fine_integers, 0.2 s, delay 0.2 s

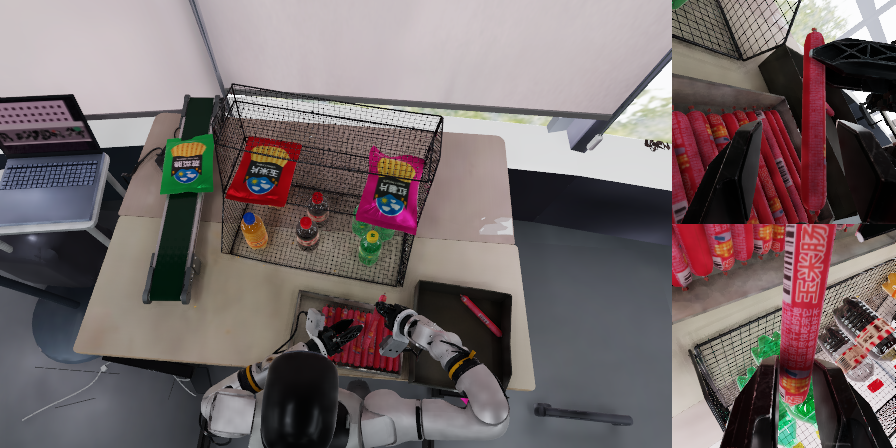R 261 -153 114, 56 46 -68, 3 81 58, 16. L 214 -88 97, 57 -81 -14, -46 -46 76, 42. Camera -10 -43 1113, 44 1 -90, 5 -100 1
26097,-15318,11365,2802,24511,7695,1609,21423,-8791,9726,18097,-673,9545,4191

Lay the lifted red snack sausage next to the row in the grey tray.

26248,-14074,11558,1652,24227,7932,0,21110,-9610,9708,17770,-748,9597,4244
